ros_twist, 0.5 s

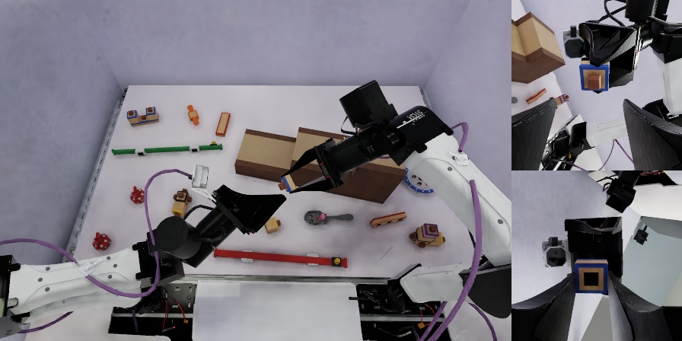R 175 -27 309, -10 78 -61, -79 -44 -44, 31. L 146 12 297, 68 -71 18, -42 -19 89, 71. Camera -110 32 836, 51 2 -86, 1 -100 -2

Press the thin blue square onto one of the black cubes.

right_twist: {linear: {x: 0.000, y: 0.000, z: 0.000}, angular: {x: 0.00, y: 0.00, z: 0.00}}
right_gripper: {position: 0.000}
left_twist: {linear: {x: 0.021, y: -0.024, z: 0.001}, angular: {x: 0.02, y: 0.00, z: 0.00}}
left_gripper: {position: 0.070}
